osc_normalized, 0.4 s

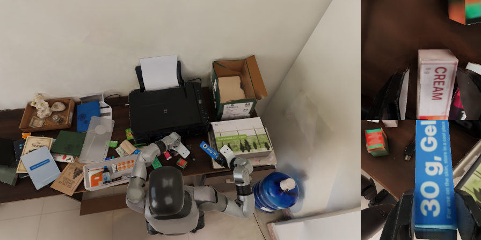R 212 -242 149, 52 48 -71, 68 -74 -1, 31. L 312 -29 24, -1 0 -100, -69 73 1, 42. Camera -158 -34 1131, 52 -3 -85, -6 -100 0

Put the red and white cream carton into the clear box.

[0.000, 0.000, 0.000, 0.000, 0.000, 0.000, 1.00, -0.001, 0.001, -0.013, -0.003, -0.004, -0.001, 0.16]
